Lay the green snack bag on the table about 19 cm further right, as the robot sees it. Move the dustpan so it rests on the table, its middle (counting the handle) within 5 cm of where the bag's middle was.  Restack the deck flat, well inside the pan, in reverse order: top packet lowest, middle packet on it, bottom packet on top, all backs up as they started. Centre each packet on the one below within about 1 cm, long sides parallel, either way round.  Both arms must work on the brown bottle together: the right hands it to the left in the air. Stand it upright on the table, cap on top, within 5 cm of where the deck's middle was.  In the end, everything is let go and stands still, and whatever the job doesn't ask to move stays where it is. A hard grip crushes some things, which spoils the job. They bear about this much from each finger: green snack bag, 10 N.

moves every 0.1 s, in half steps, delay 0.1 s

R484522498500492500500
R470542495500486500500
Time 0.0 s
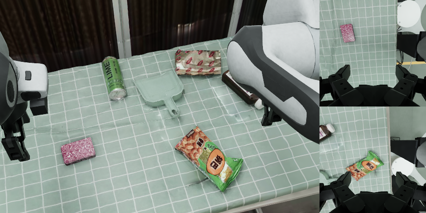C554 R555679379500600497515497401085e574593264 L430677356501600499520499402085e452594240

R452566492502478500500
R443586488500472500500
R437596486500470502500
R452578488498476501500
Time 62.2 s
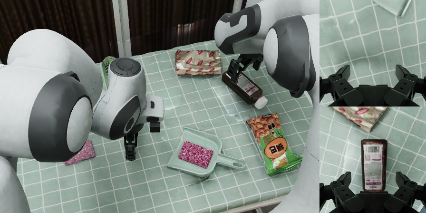C554 R565736450500600500580500560085e566606354 L478746393498600499504499400085e452598321

L412484480501480496500
L431484480503486497500
L426484481503486497500
L424484481503484497500
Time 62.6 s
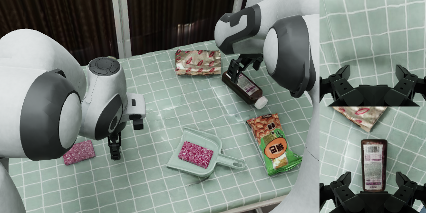C554 R565736450500600500580500560085e566606354 L466746393498600499514499401085e449598319

L414486482501480496500
L433486481501486496500
L428486482501486496500
L430486482503484497500
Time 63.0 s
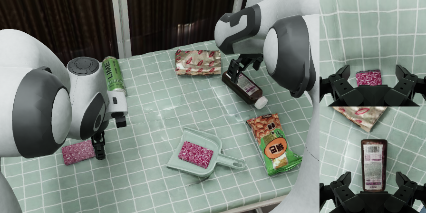C554 R565736450500600500580500560085e566606354 L455746393498600498523499403085e446597319

L428488482503484497500
L440488483503486497500
L453498482503490495500
L468506481503492495500
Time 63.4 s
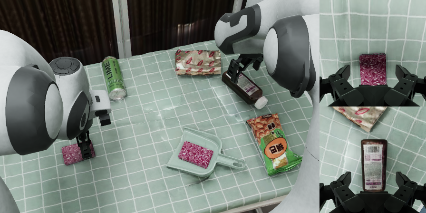C554 R565736450500600500580500560085e566606354 L445746393498600499531499405085e443597319

L476512482501494494500
L482516483
L487514486
L492518490
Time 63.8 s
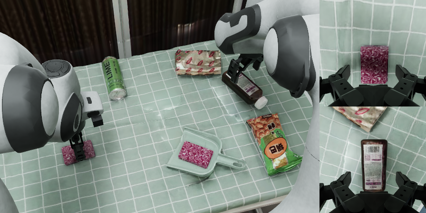C554 R565736450500600500580500560085e566606354 L441747392499600499534499406085e442597319

L496518491
L500520492
L500522492
L500522494
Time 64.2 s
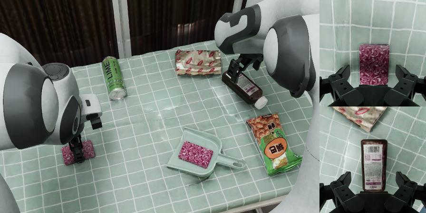C554 R565736450500600500580500560085e566606354 L441750392499600499534499406085e441598321

L498516493
L497510495
L499504498
hold
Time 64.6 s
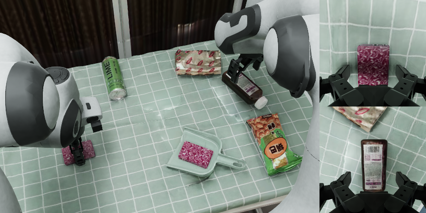C554 R565736450500600500580500560085e566606354 L441752391499600499534499406085e441599322

hold
hold
L499500498502500499460
L499500498502500499460
L499500496502500499463
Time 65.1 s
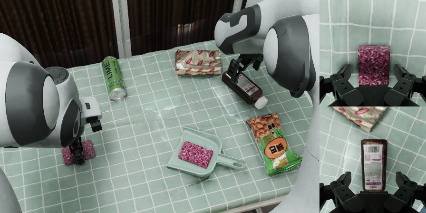C554 R565736450500600500580500560085e566606354 L440752392500600499534500406072e441599322

L501500494500500498472
L502500492500500498481
L502502492500500500489
L502502492500500500489
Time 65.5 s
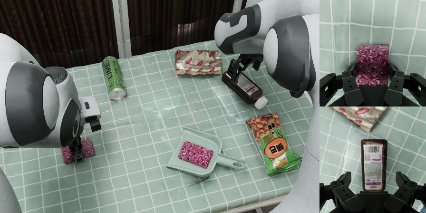C554 R565736450500600500580500560085e566606354 L440752392500600500534500406055e441599322

L502502492500500500489
L502502492
L502502492
L502502492
L502502492
L502502492
L502502492
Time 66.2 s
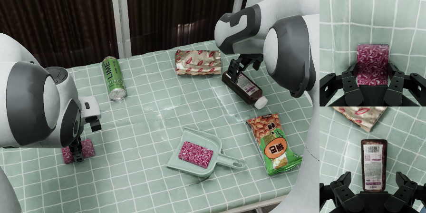C554 R565736450500600500580500560085e566606354 L440752392500600500534500406055e441599322

L502502492
L502502492
L502502492
L502502492
L504478491500506498490
L506456491500512498490
L533444490500520500490
L563436489498524500490
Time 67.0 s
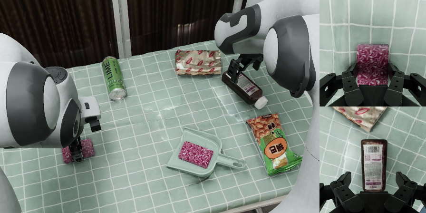C554 R565736450500600500580500560085e566606354 L441750393500600501530501405055e442599321

L576440486498524500490
L589452483498526500490
L591466482498526501490
L592478480496524501490
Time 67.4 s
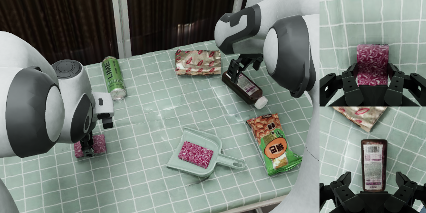C554 R565736450500600500580500560085e566606354 L453745393501600502519501402055e445596318

L593482482496524501490
L593484484497524503490
L589484490497524503490
L590484494497524503490
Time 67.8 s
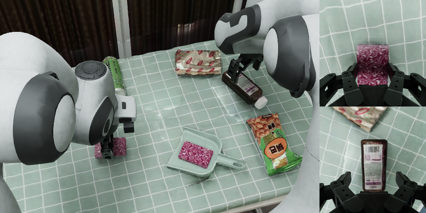C554 R565736450500600500580500560085e566606354 L468745391502600501506501400055e449596317

L592484496497522503490
L593486501497522503490
L594490503497520505490
L596494504497520505490
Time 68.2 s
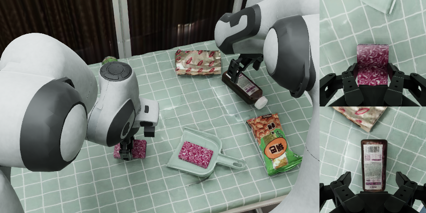C554 R565736450500600500580500560085e566606354 L482743389502600501493501400055e453596317

L596496506497520505490
L596498506497520503490
L596498506499520504490
L595498507499520506490
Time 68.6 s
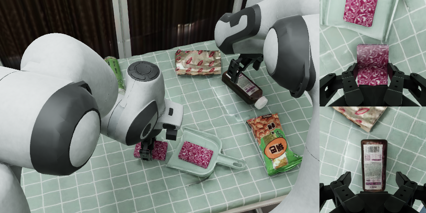C554 R565736450500600500580500560085e566606354 L497743389502600501481501402055e457598318

L597498506499520506490
L599498508497520505490
L595498507497518505490
L567498511499512506490
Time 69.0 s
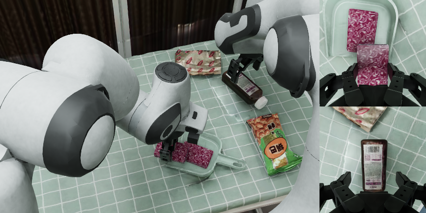C554 R565736450500600500580500560085e566606354 L512743388502600500470501405055e462600320

L557502512499510506490
L547506512499510504490
L543508511499508504490
L541506508499508504490
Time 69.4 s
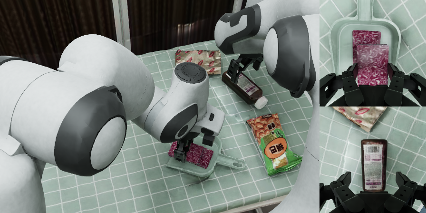C554 R565736450500600500580500560085e566606354 L520744388502600500464501407055e465602322

L535504509499508506490
L527500509499506506490
L518502511499502506490
L512506511
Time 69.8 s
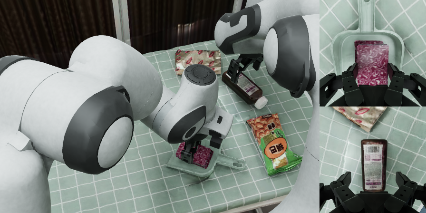C554 R565736450500600500580500560085e566606354 L524746388502600500460501408055e467604324

L508510510
L506514508
L506514508
L506508510
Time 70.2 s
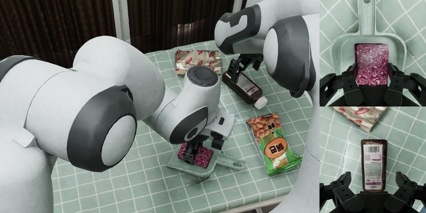C554 R565736450500600500580500560085e566606354 L525748388502600499460500408055e467606326

L505502512
L503498513
L503498513
L501498513
L501498513
L501498513
L501496513
L501496513
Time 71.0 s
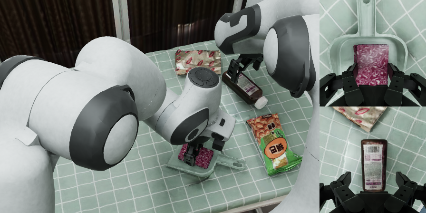C554 R565736450500600500580500560085e566606354 L526749388501600499460500408055e468606326

L501496511
L500496508
L499496506
L499496506
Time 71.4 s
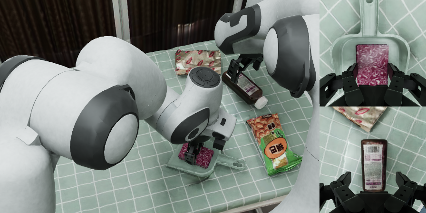C554 R565736450500600500580500560085e566606354 L526749389501600500460500408055e468607327

L500498502
hold
hold
hold
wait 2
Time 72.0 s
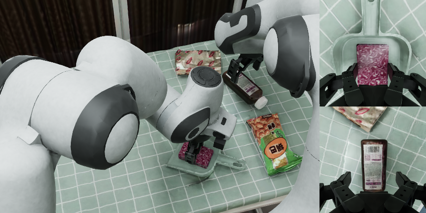C554 R565736450500600500580500560085e566606354 L526749389500600500461500408055e468607327

hold
hold
hold
hold
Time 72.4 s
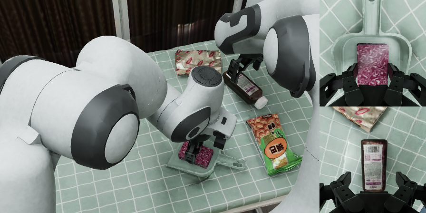C554 R565736450500600500580500560085e566606354 L526749389500600500461499408055e468607327

R504520499500498500500 L500498500500500500518
R507538498500496500500 L500498500500500500518
R507562498 L500498500500500500517
R507580498 L500498498500500500509
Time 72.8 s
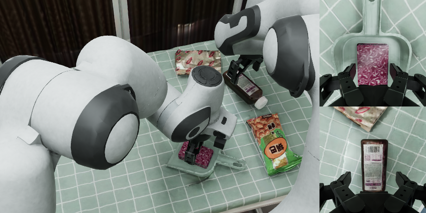C554 R565739450500600500579500561085e567607355 L526748389499600500461499408073e468607327

R505576497 L500472498500498500500
R504566499 L500448498500496500500
R501540502 L490420499500492498512
R501518504 L480398499500490498512
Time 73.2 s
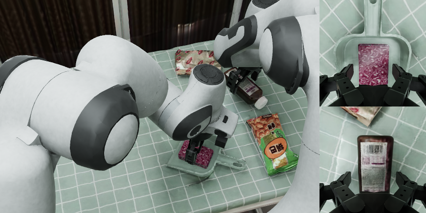C554 R566750449500600499579501561085e567611359 L527745390499600500462499408076e467605325

R502504509 L468386496500486498509
R502498509 L446396495499486498500
R502498509 L428410490499488498500
R500498506 L415424487497488497500
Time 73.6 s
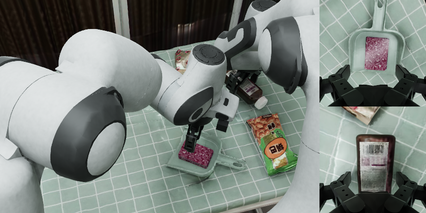C554 R566750449500600499579500561085e567612360 L522730393498600501469500405085e463599318

R500498506 L428446482497494497500
R500498506502500500460 L426450481497494495500
R500498506502500500460 L424450481499494496500
R500498506502500500460 L418444483499494496500
